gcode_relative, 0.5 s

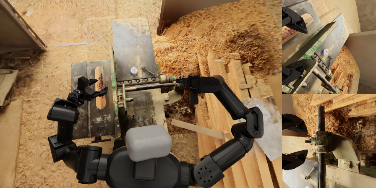R 560 -228 156, 49 10 -87, -20 98 0, 49. L 463 292 201, 71 -41 -57, -50 -86 0, 77. Camera 64 24 1174, 34 2 -94, 8 -100 1

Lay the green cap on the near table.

T1 G91 G1 X11.3 Y1.2 Z-16.4 A0.0 B0.0 C-0.1 S49.4
T2 G91 G1 X0.0 Y0.0 Z0.0 A0.0 B0.0 C0.0 S77.7
